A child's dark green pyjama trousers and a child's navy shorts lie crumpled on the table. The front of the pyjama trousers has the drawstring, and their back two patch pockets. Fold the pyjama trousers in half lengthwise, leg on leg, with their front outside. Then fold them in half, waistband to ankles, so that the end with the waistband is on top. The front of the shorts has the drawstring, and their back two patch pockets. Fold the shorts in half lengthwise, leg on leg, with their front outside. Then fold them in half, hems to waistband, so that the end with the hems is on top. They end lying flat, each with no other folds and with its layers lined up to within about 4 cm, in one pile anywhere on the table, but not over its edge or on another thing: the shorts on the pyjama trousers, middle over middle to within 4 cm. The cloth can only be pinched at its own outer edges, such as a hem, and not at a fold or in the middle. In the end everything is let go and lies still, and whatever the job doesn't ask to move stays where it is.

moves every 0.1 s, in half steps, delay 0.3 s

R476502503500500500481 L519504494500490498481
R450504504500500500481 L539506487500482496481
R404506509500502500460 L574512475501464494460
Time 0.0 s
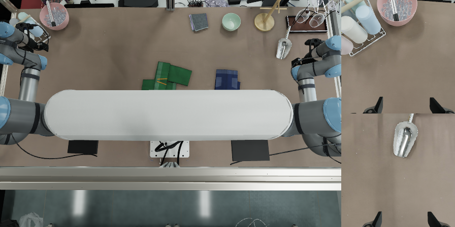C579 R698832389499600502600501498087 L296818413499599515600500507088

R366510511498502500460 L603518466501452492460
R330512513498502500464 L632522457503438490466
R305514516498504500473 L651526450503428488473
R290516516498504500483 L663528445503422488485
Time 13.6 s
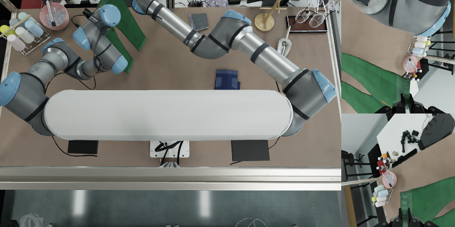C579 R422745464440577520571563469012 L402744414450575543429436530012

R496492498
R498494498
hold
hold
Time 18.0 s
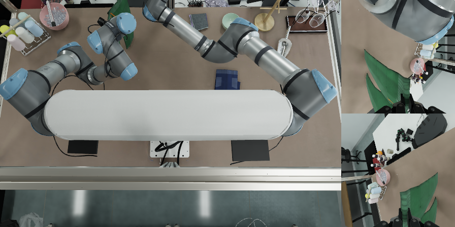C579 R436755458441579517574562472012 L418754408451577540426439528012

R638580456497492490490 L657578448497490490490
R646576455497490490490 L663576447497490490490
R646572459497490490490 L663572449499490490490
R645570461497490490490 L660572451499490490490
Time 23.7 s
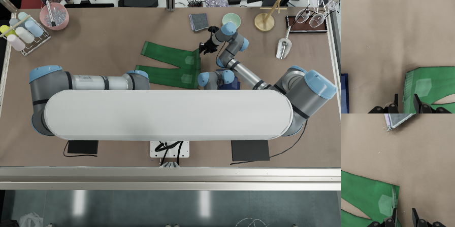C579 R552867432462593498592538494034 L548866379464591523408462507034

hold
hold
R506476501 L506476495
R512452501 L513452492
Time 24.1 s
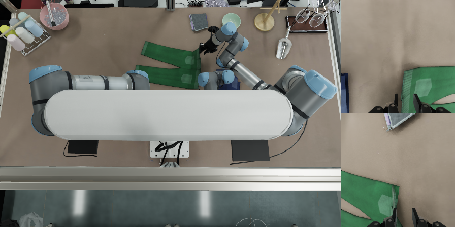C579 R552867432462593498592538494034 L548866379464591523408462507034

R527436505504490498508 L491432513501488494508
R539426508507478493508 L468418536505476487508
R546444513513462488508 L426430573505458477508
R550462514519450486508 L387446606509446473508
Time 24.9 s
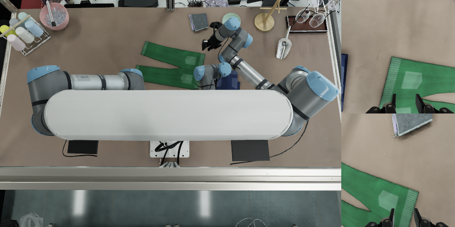C579 R557857434466594498594534508042 L541856386468593520405469492042

R504510520520428480500 L338500653506424467500
R492514519518426480500 L338506653505424469500
R474518517516426480500 L338514653503424470500
R460522517514424480500 L341518655501424472500
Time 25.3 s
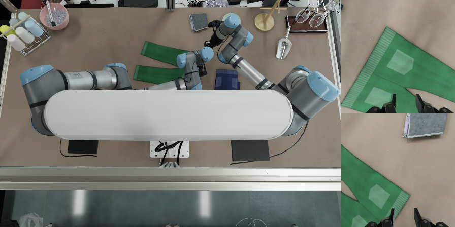C579 R562857436474596499590525537042 L523855403476596515408483464042

R444528517512426479500 L343526655499424472500
R431530516512424479500 L343532655497422472500
R415532516510424479500 L343538655495422474500
R403534515508424479500 L343544655493422477500
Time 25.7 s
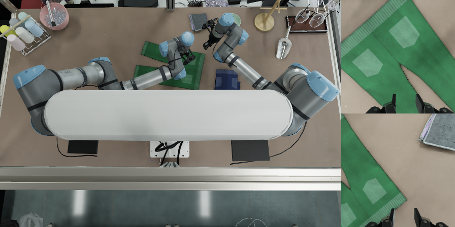C579 R560859439482598499575514564042 L504857421484598510423494437042

R397534514506428479500 L350546650494426479500
R395534514504432481500 L357546643492430479500
R407530511502442484500 L377542623492440483500
R418528507500450486500 L397536602492450487500
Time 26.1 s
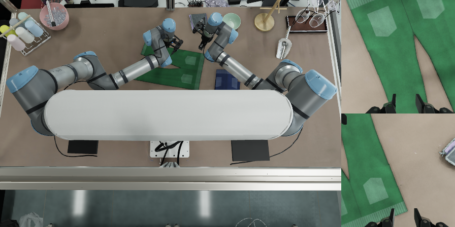C579 R551862441491600499553505585042 L486861439492600505447500415042

R442520505501466490500 L428524571495466491500
R462514500499478494500 L453514546497478494500
R478508499500488496500 L477504527500488496500
R488506497500494498500 L490498515500494498500
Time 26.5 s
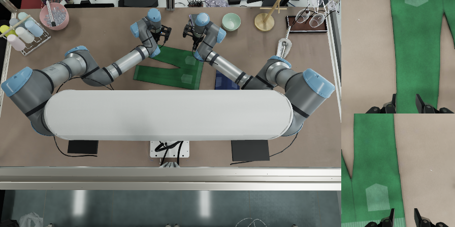C579 R539866443498600500530501595042 L470867454499600500470500405042

R492504497 L497496508
R496504496 L499496506
R496504498 L500496504
L502496504
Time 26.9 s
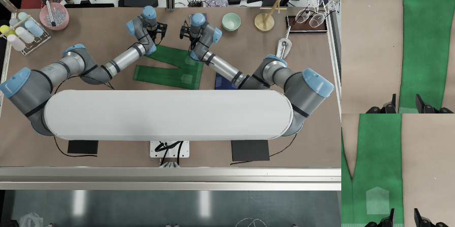C579 R536867443500600500523500597042 L466868458501600499477500403042

hold
hold
hold
hold
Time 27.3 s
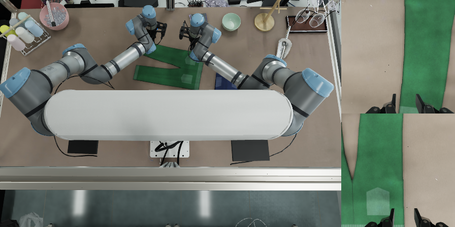C579 R536867443501600500523500597042 L466868459501600499478500403042

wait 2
R498516498 L496520496
R494534497 L492538497500504500500
R489556495500498500500 L487558495500508500500
R483572494 L487574493500510500500
R483570494 L489570493500510500500
R487562495 L491562495500508500500
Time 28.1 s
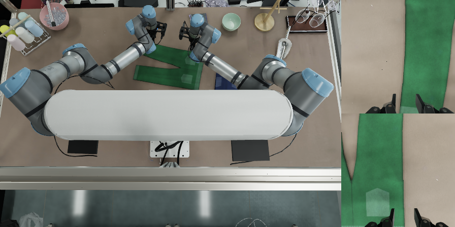C579 R535869443501600500523500597042 L466869459501600499477500403042

R491550495 L495550494
R496540496 L498542496
R498528498 L502530496
R498518498 L502520496
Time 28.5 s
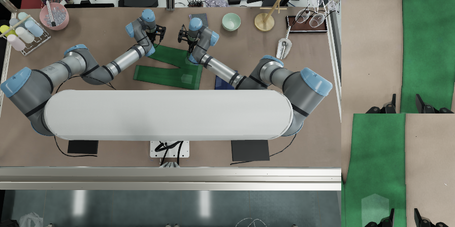C579 R534877442501600500522500598042 L464877459501600499474500404042

R498510500500498500460 L502512496500500500460
R498504500500498500460 L502506496500500500460
R498502500500498500460 L502504498500500500460
L502504498
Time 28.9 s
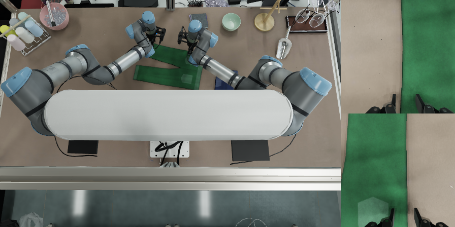C579 R533880442501600500522500598042 L464881459501600499473500404042

R500500500500498500468 L502504498500500500470
R500500500500500500483 L502502498500500500484
R500500500500500500488 L502502498500500500488
R500500500500500500488 L502500498500500500488
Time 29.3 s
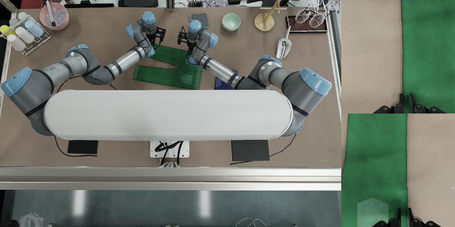C579 R533881442501600500521500598014 L464881459501600500472500404014

R500500500500500500488 L500500498500500500488
hold
hold
hold
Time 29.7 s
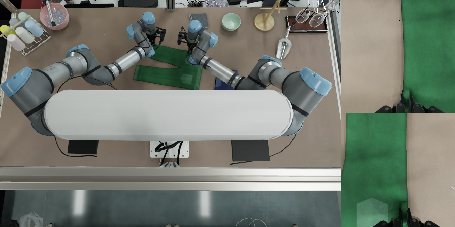C579 R533881442501600500521500598012 L464881458501600500473500404012

hold
hold
hold
hold
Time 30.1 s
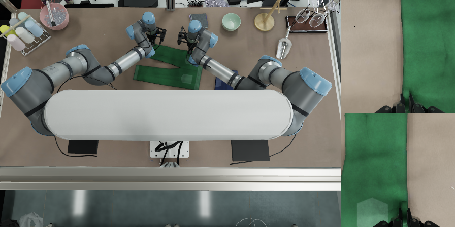C579 R533881442501600500521500598012 L464881458501600500472500404012

hold
hold
hold
R500478498 L500478504
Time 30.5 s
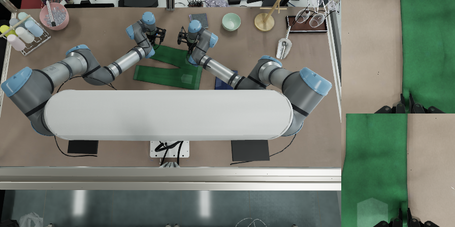C579 R533881442501600500521500598012 L464881458501600500472500404012

R500458498 L501456506
R496430482 L497434494
R497410470 L496416482500498500490
R494390444500498498490 L491402459
R489374423 L487392439500496500490
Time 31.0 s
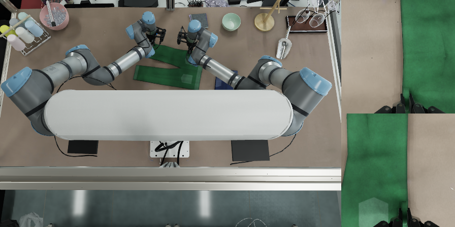C579 R532879442500600500521500598012 L464880458501600499473500404012

R485366401 L481384422
R483360387 L478380412500496500490
R479362374508498497490 L477380402508494497490
R479362368516498496490 L476380398516494496490
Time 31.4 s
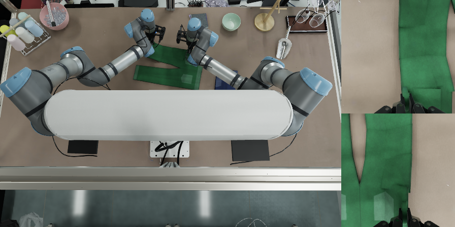C579 R531867436501600500520500598012 L463869454501600499473500404012

R478364364530498495490 L474382396531496492490
R478364362543498491490 L475386390543496489490
R479432368551498490490 L474440376551496486490
R479496374559498489490 L470492364557496485490
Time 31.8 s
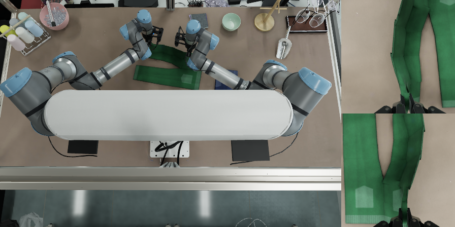C579 R527848420502600504519496598012 L460853442502600503476504403012

R480558379561498489490 L469540355561496485490
R481596383563498491490 L469572349563496485490
R479616384563496491490 L468588345562496483490
R477626384563496491490 L468596343562496483490
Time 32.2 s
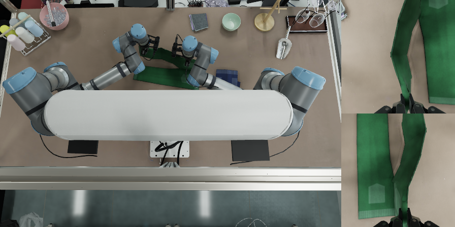C579 R525841406506597522518477596012 L456848429505597522477522405012

R477630384563496491490 L468598341562496483490
R477634384563496491490 L467600339562496483490
R483614401553496492490 L473582366553496486490
R487590421544496495490 L478564392543496489490
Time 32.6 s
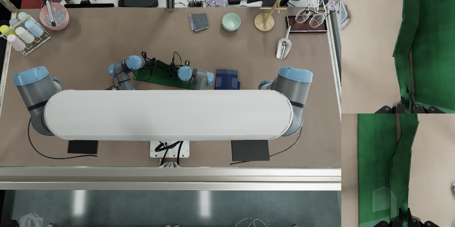C579 R522854392510588547515452587012 L452858411510588546480547414012

R492558447528498497490 L484542429527496493490
R496534468516498498490 L491524457518498496490
R500518484508500499490 L497512476508498497490
R501510492 L499506488
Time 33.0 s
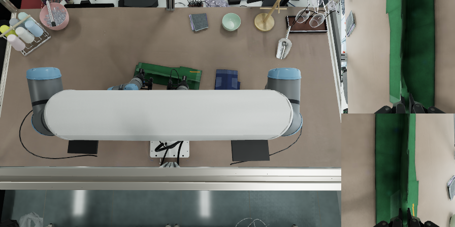C579 R520868380512575566512433574012 L449869394514575565485567427012

R502506498 L501504494
R502504500
hold
hold
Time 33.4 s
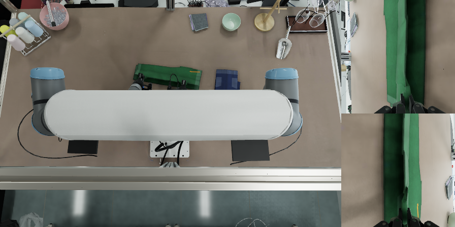C579 R519871377512571569511430570012 L448871390514571569486570430012

hold
hold
hold
hold
